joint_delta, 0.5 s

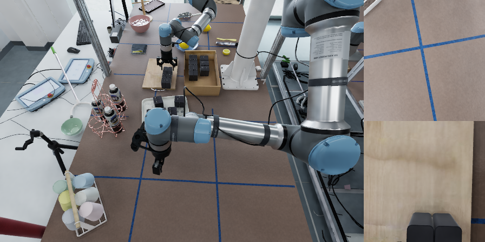R joints 34 -32 70 -88 112 155, 521 6 71, 0 0 -100, -100 3 0, 80. L joints -91 -86 -101 -86 -138 9, 468 798 255, 4 -3 -100, -20 -98 2, 88. Camera 373 1117 1008, 2 -57 -82, -100 -4 0

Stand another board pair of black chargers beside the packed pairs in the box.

R498498492511498502501 L500500500500500500501
